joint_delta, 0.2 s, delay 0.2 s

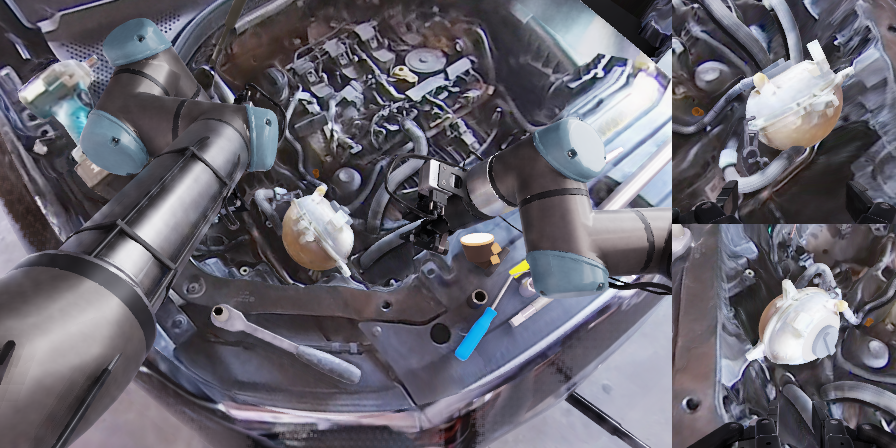R joints 93 -71 116 -141 -63 103, 523 -15 74, 7 45 -89, 99 -15 0, 31. L joints 83 -59 94 -116 -111 -96, 601 262 51, -19 -33 -92, -98 2 19, 87. Camera 218 113 793, 39 -1 -92, 1 -100 1

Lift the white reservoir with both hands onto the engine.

R512530500464499513500 L495509516472499494483
